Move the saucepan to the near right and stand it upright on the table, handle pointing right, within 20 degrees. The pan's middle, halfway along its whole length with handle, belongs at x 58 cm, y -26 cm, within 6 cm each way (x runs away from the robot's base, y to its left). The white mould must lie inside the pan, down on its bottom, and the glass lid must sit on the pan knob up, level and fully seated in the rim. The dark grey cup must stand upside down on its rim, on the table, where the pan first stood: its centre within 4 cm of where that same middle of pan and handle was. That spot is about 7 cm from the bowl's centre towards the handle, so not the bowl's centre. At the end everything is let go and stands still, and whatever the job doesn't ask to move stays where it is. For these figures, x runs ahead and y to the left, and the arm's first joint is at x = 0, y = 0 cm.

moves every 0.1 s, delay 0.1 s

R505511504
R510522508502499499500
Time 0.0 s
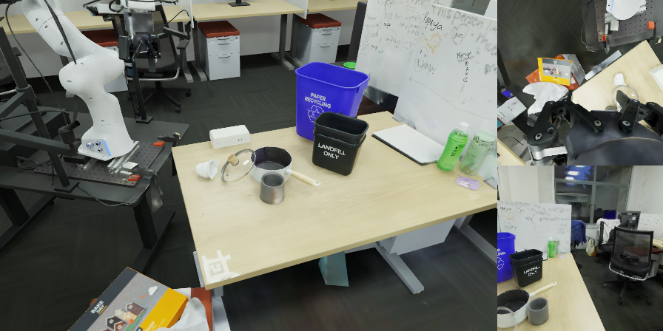C537 R426592481493598481538520590089e326536551

R520541514503499499500
R528556520504498498500
R533566524505499497500
R534570526505499497500
R534571527506499497500
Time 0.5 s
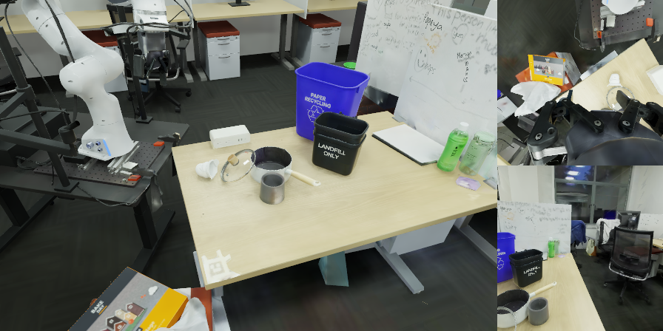C537 R433607486494599484535517592089e329535549

R534570527506499497500
R535569527506499497500
R535569526506499497500
R535569526506500498500
R535570525505500498500
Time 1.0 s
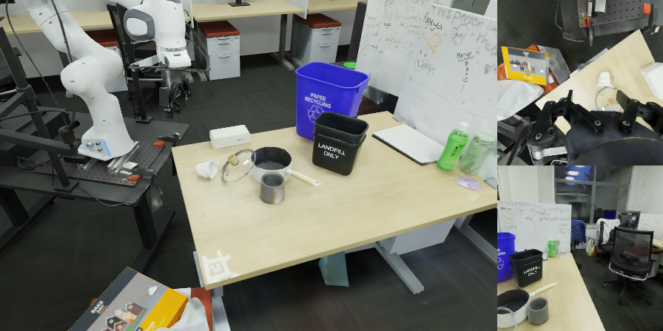C537 R445633496498600491531509595089e341530543

R535571525505500498500
R534572524505500498500
R531572522505500498500
R529573520505500499500
R521564513503500499500
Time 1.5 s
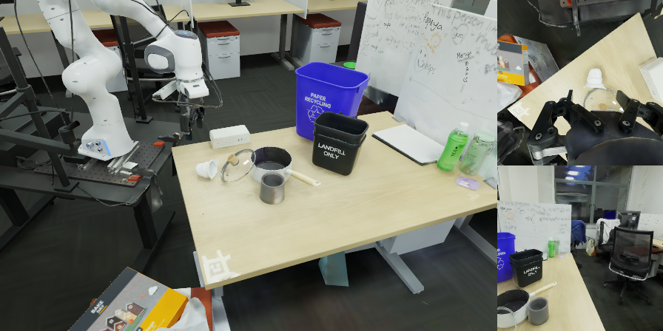C537 R456658504500600497529503596089e362527537

R514555507
R509534502
R507517500
R507504500
R508497500
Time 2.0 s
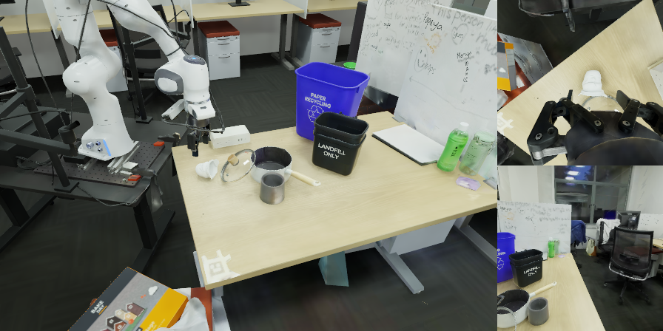C537 R458676507499600499530502595089e379529534

R507496501
R506497501
R504498501
R503498501
hold
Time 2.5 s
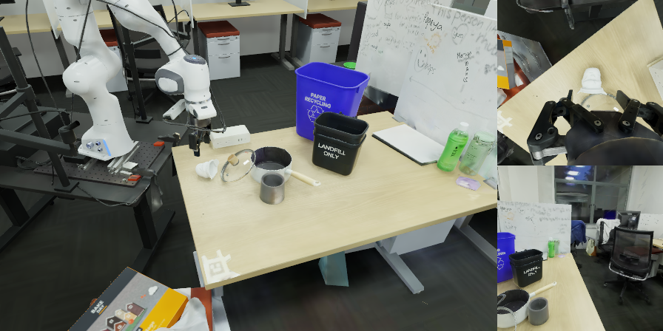C537 R460675507500600499530501596089e380529533

hold
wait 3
R500511500
R500523501
R501541501501500500489
R500557502501500501489
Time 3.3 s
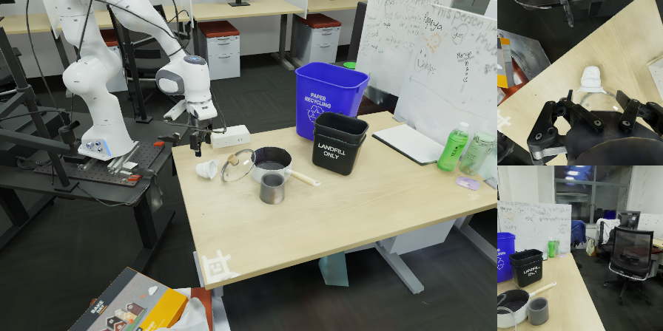C537 R461676507502600499529500596088e382530533

R500565501500500502491
R500567500
R501559499
R503550498
R504533497
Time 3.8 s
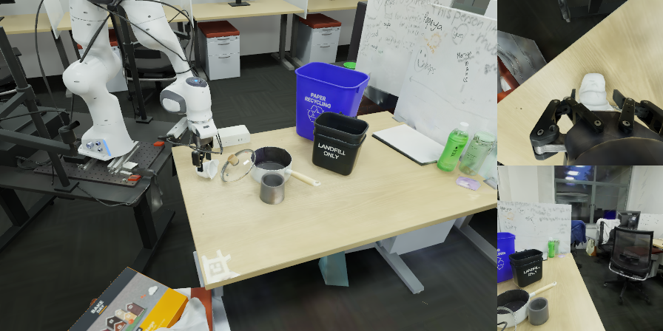C537 R460696508501600500529500596078e399536530

R504519496
R503509496
R502504496
R501503497
R500503498
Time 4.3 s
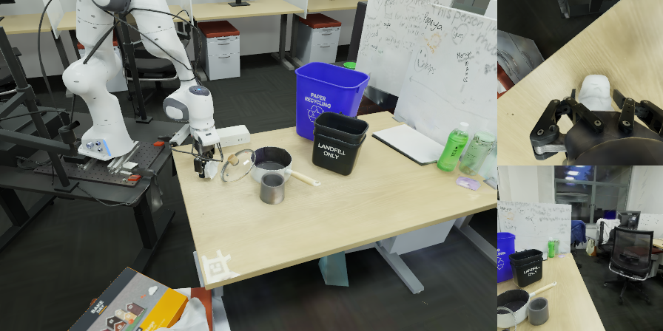C537 R461702508500600499529501596078e406540529

R500503498500501500460
R500503499500500500460
R500502500500500500460
R500502500500500500460
R499501500500500500460
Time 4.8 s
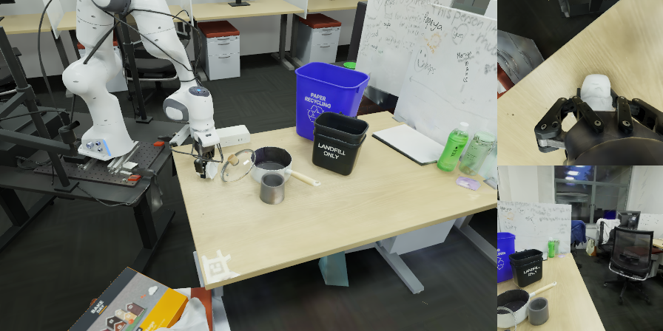C537 R461702507501600499530500595059e407540528

R499502500500500500460
R499502500500500500460
R499502500500500500460
R499502501
R498502501
R498502501
R498502501
R498490501
R498477501
R498455501
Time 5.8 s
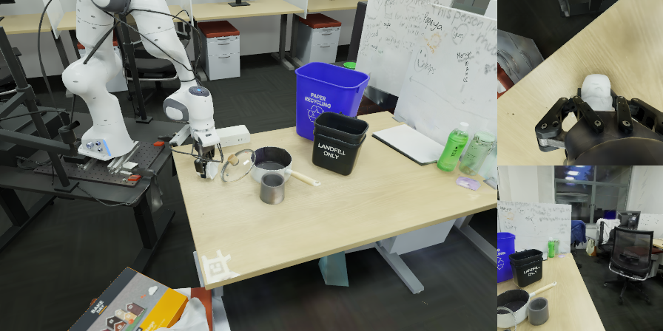C537 R462702507501600499530500595057e405540529

R497434501
R499418501
R501409502500499501490
R518420504499497501490
R534435505499495501490
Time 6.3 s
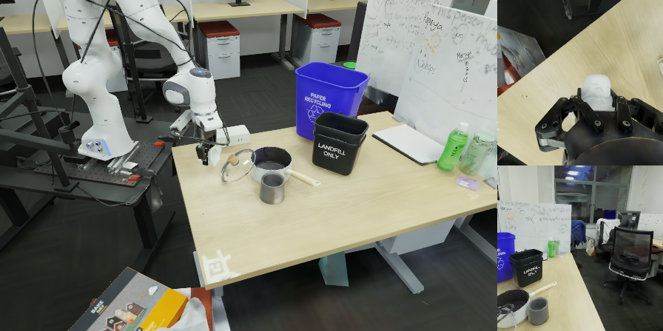C537 R465682507502600501528499596057e392533531

R552460505499493502490
R563482503499491503490
R570497502498489503490
R575507501499489504490
R578510500499488504490
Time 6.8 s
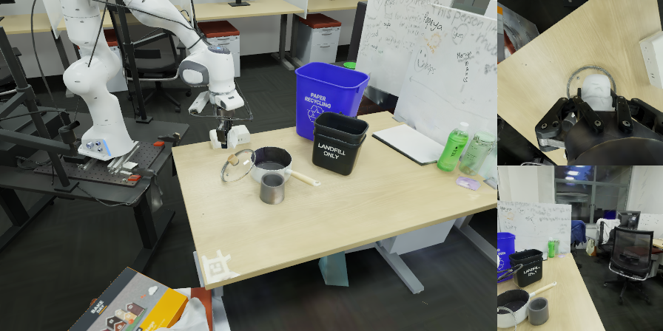C537 R485667509504600501518499598057e391532533

R580509500499488504490
R580507500499489504490
R579505500499489503490
R568504499499490503490
R557503499499492503490
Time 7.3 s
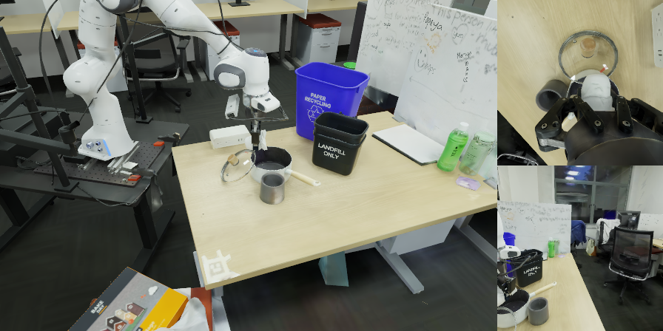C537 R513670510503600501504499600057e411543531

R536502498499495503490
R520500498498497503490
R508498498498498503490
R502496499498499503490
R499495499498499503490
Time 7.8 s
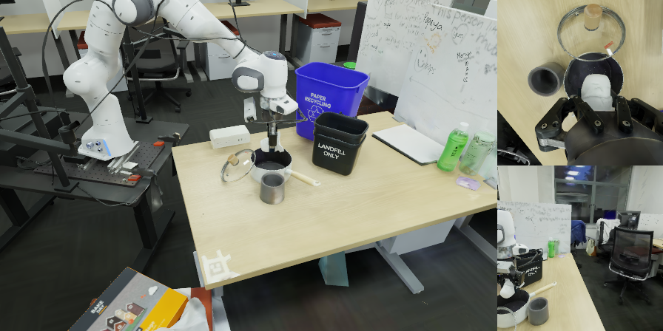C537 R525672509503600501498499600057e420551529

R498495499498500503490
R498496499
R498497498
R498499498
R498500497
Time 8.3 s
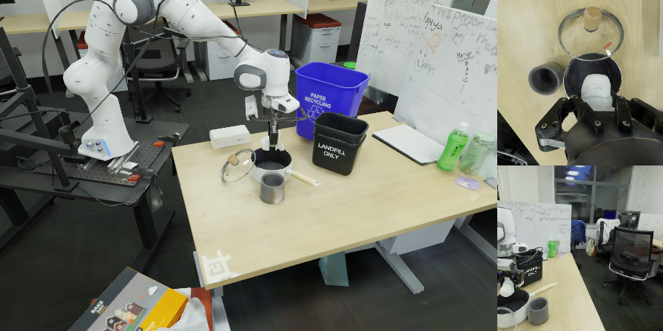C537 R525670510500600501497499600057e420551530

R499500497
R499500498
hold
hold
hold
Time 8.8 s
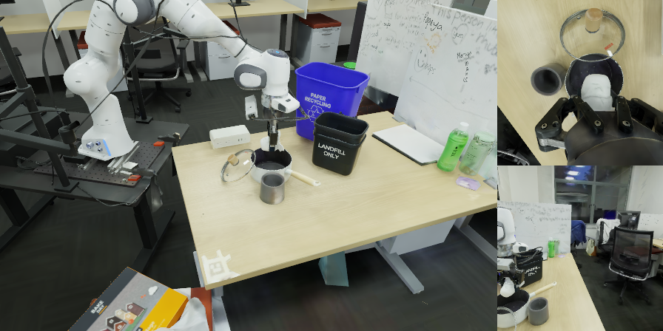C537 R525670509500600500498500600057e420551530

hold
R501512503
R502524506
R503541507
R506553507
R506560504
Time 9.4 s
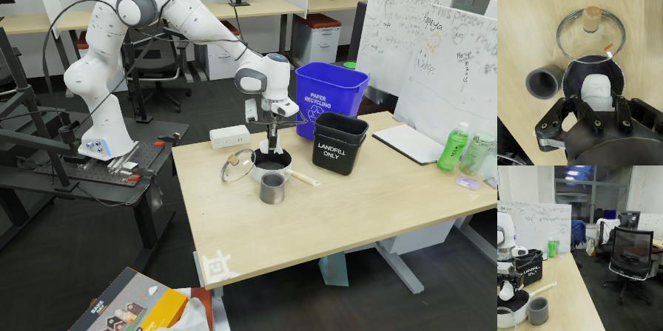C537 R524676511498600500499500600057e422553530

R506562502
R507553500
R508543500501500497490
R509530500501500497490
R509521500501500497490
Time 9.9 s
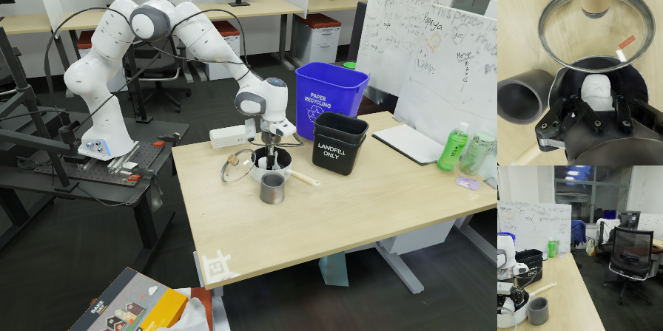C537 R523697511497600499498501600057e429562530

R509512501501500497490
R508505501501500497490
R508502501501500497515
R506502501501500497515
R506503501501500497515
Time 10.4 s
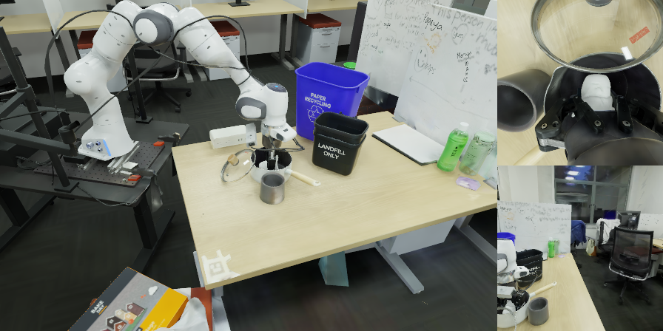C537 R524700511498600499498501600060e431565529

R505503501501500497510
R504503502
R502502502
hold
hold
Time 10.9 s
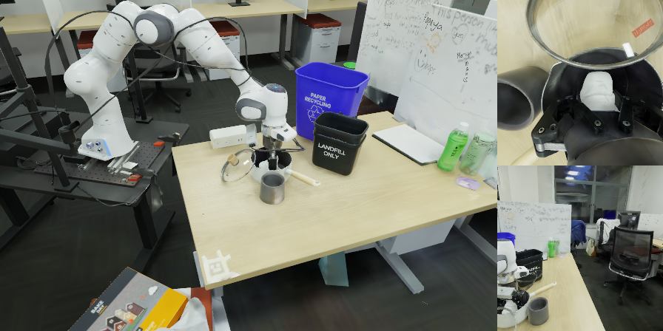C537 R526701511500600499498501600072e432566529

hold
hold
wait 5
R499488500
R499477500
R498456500
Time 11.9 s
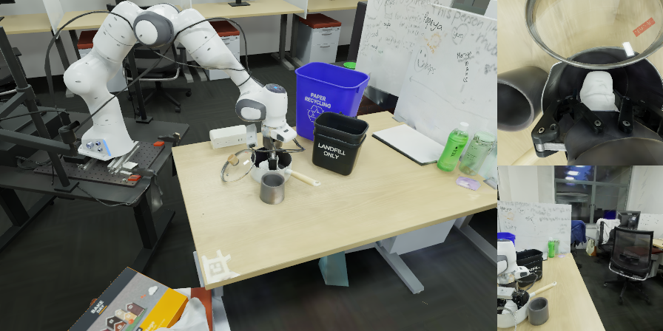C537 R526700511501600500499500600072e431565529

R497438500
R493425501
R490418501
R475424500501499500500
R462432498501499497500
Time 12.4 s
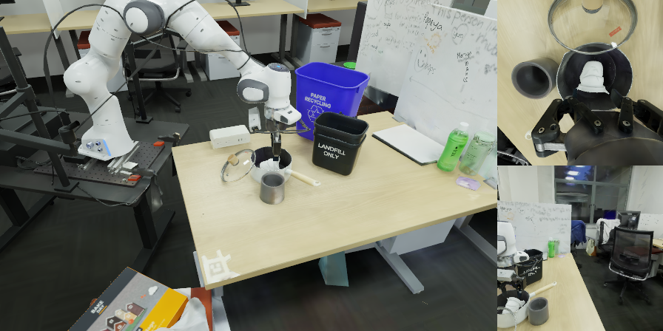C537 R529680511503600500499500600072e424556529

R440458497501499493500
R423479497502499489500
R413497498503499486500
R408506499504499485500
R408507499503500484500
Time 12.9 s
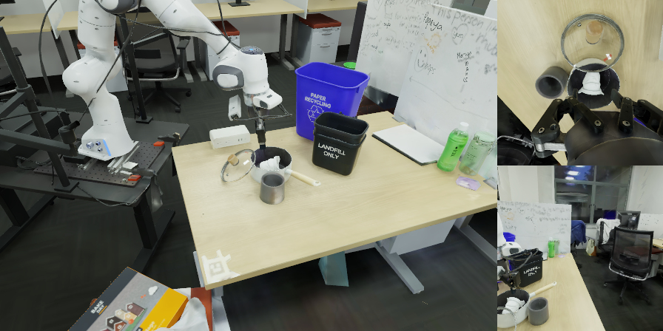C537 R514668508515599501498499600072e407541530

R411505498502500484500
R424501498501500486500
R436498498500499489500
R459494499499499493500
R477492500499499496500
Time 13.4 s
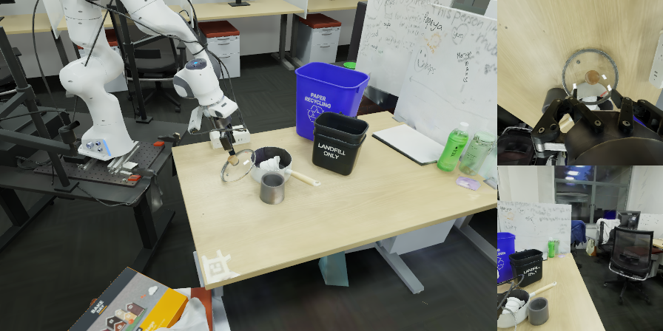C537 R488673507532595505498495600072e392533531

R490492501
R496493501
R497494500
R497495500
R497496500
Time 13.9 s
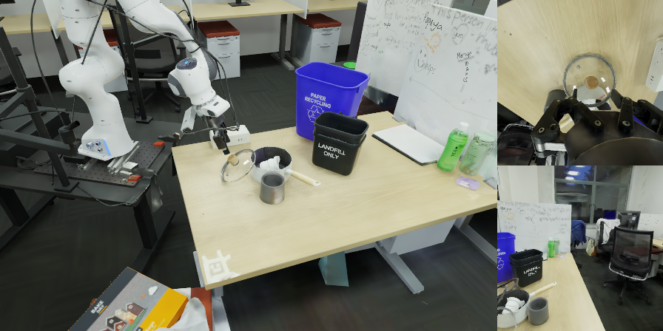C537 R484671507534594505497496600072e389531533

R498496500
R499498500
hold
hold
hold
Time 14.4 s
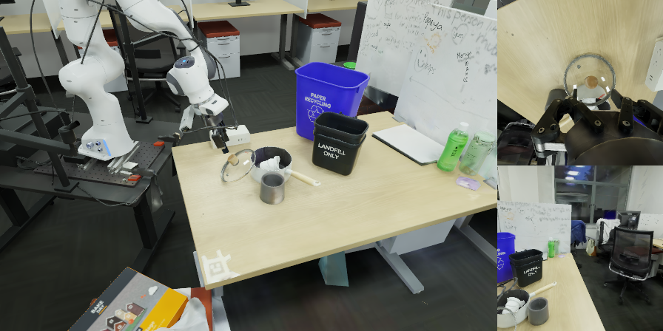C537 R484670507535594505497496600072e387531533

hold
R504511501
R507522501
R512536501
R518548500
R522549499
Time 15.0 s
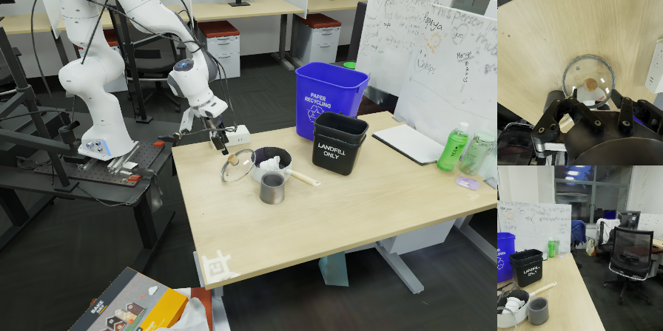C537 R483674508535594505497496600072e390532532

R524547498
R521535497
R518523496
R514513497
R512507497
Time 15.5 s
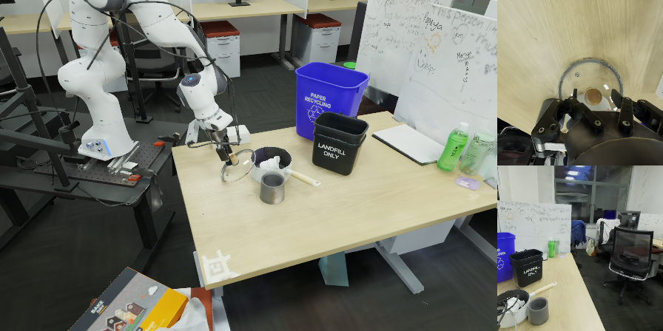C537 R486686508534594505497496600072e402538526

R510505498
R509505499
R508505499
R505505499
R503504499500500500460
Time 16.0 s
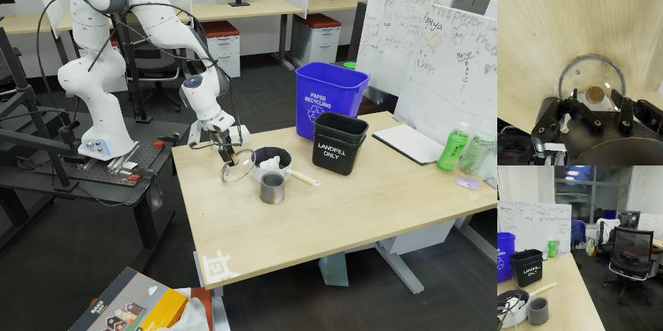C537 R489686508535594505497496600072e404539525

R501502499500500500460
R500500499500500500460
R499499500500500500460
R499498500500500500460
R499498501500500500461
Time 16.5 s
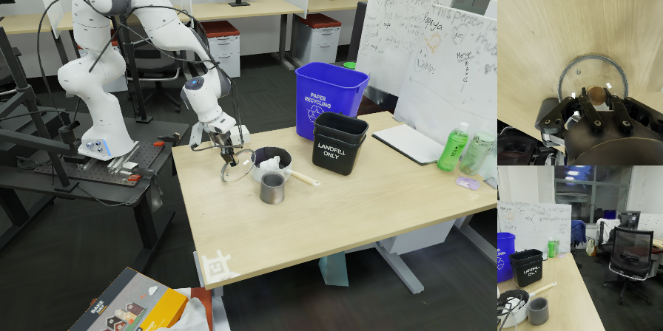C537 R489688508535594505497496600038e405540524

R499498501500500500464
R499498501500500500464
R499498501500500500464
R499498501
R499498501
R499498501
R499498501
R496487500
R493476500
R489462500
R485451501
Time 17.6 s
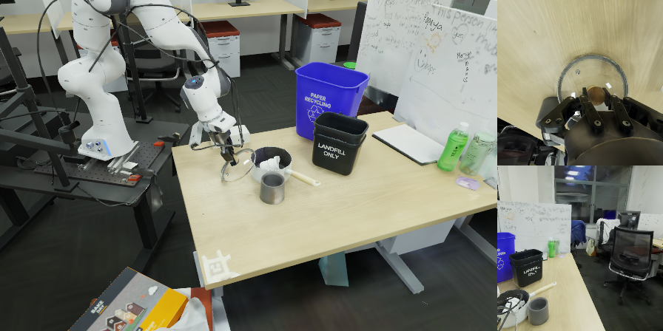C537 R490686507535594504497496600037e403539525

R490446503500500503490
R491456504500500504490
R497455505500501508490
R514469506500501514490
R531478505499502520490
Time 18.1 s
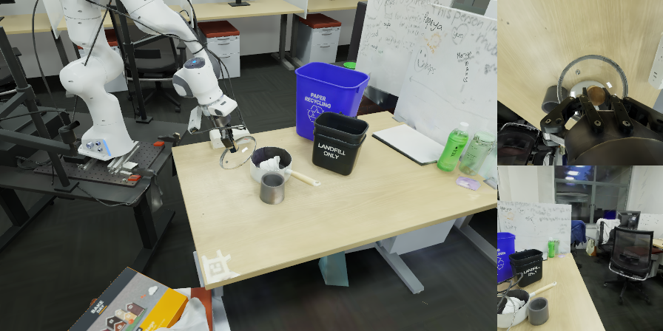C537 R490670508531595505495497600037e392533532

R550486503498503524490
R563494500497503526490
R571502496496503527490
R574509493495502528490
R573515491495502527490
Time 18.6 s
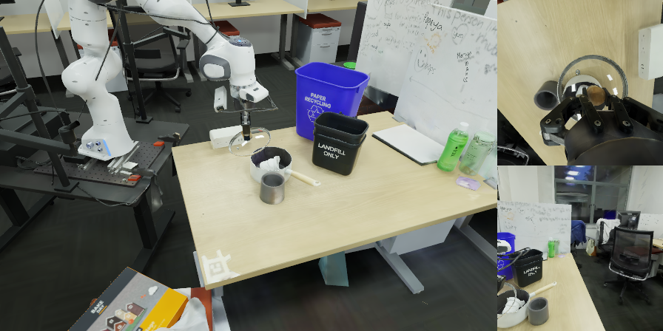C537 R504662513504600504496496600037e401537531

R571518490494502526490
R556526488494502520490
R543530486494502514490
R528524485495502508490
R514516485495502506490
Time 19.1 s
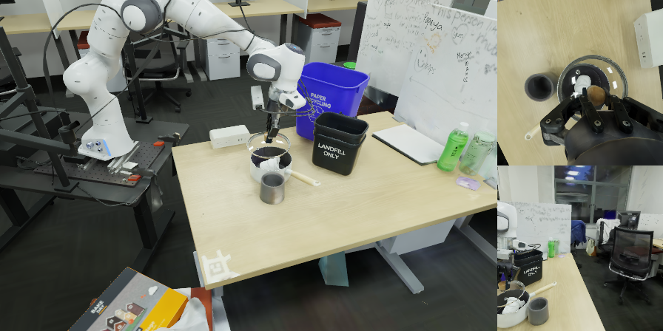C537 R522667515480598503496496600037e424556529

R506507486495502504490
R502501488495502503490
R500500489495502503490
R499501489495502503490
R499503491496502503490
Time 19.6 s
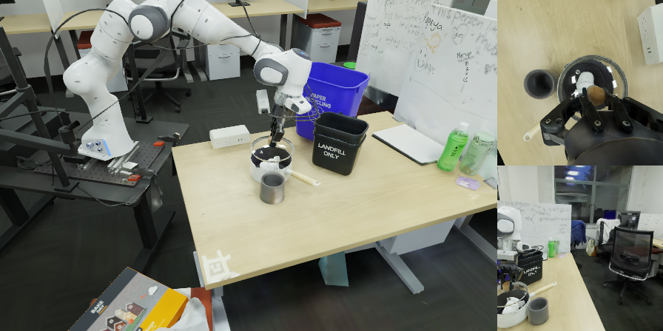C537 R525669513478598502497497600037e429562529

R500504495497501502490
R501504498
R501502500
hold
hold
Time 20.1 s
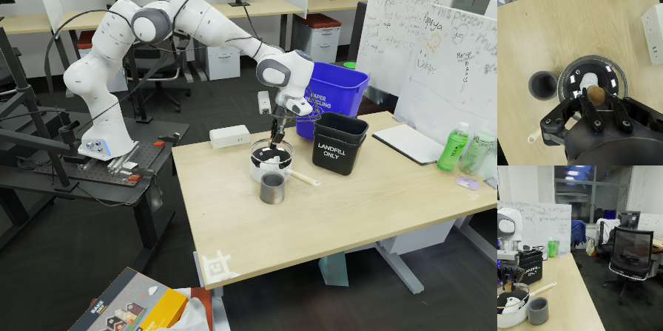C537 R525670511476597499498500600037e430564529

R499498499
R498499499
R498499500
R498499500
R498499501
R498499501
R498499501
R498502501500500498490
R498505501500500496490
R498507501499500494490
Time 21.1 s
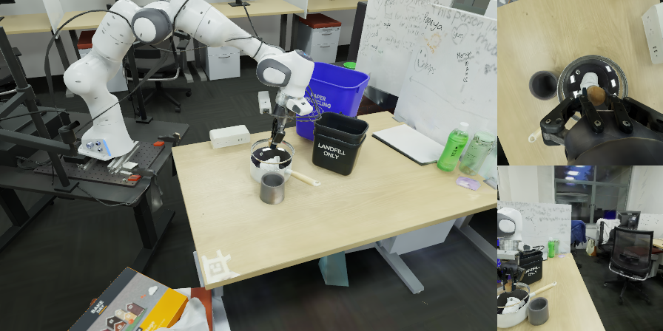C537 R525670511476597499498501600037e430564529

R498509501499500493490
R496508501499500492490
R495507501499500492490
R495507501499500493490
R494507501499500495490
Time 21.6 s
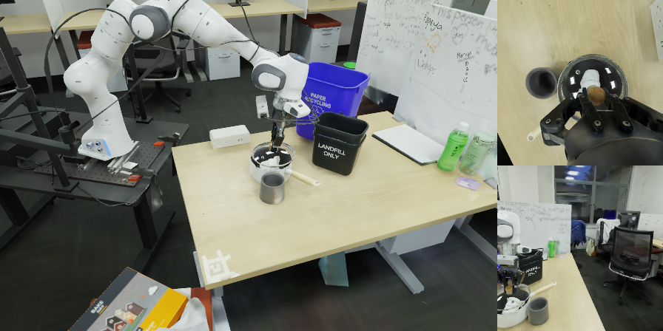C537 R526674511483598498498501600037e429562529

R495507501499501497490
R496507501
R496505501
R497504500500500499490
R496504501
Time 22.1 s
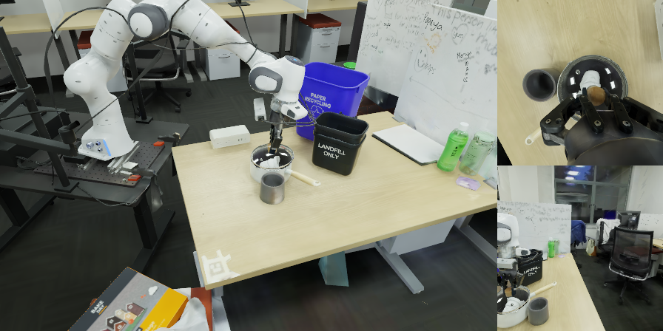C537 R525676511484599498498501600037e428561529

R496505501500500500490
R496506501500500502490
R495507501500500503490
R496508501501500504490
R499508500501500504490
R501508500501500504490
R503509500501500505490
R503508500501500504490
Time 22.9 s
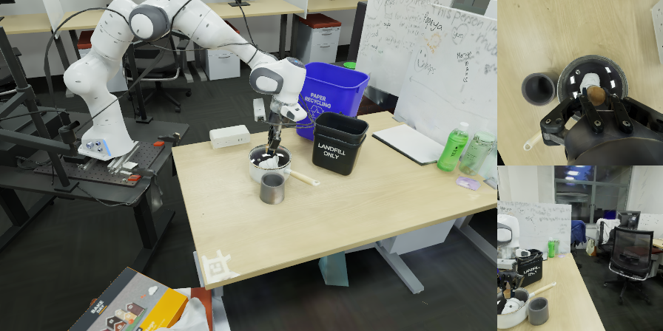C537 R523677512480598499498501600037e429562529

R502508500501500504490
R502507501
R502507501
R502506501
R502506501
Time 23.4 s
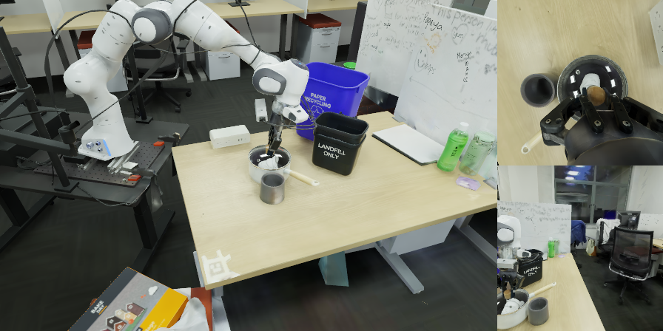C537 R523678511477597499498501600037e430564529

R502506501
R502506501
R502506501
R502506501
R502506501
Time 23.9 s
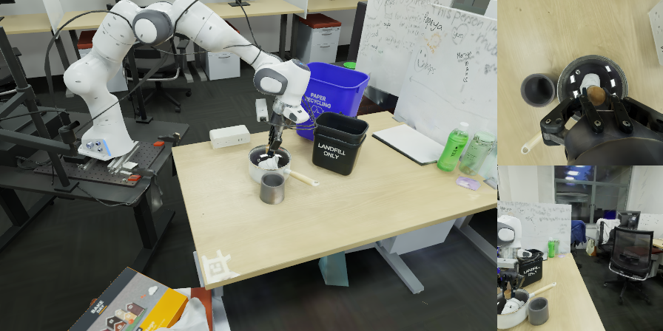C537 R523678511476597499498501600037e431565529

R502506501
R502506501
R501506501
R501506501
R501503501
R501501501
R501501501500500499519
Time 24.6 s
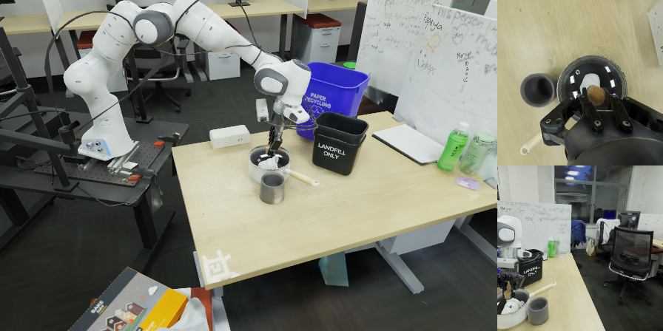C537 R523678511475597499498500600037e431565529

R501501501500500499519
R501501501500500499519
R502500500500500499512
R503496499
R503495499
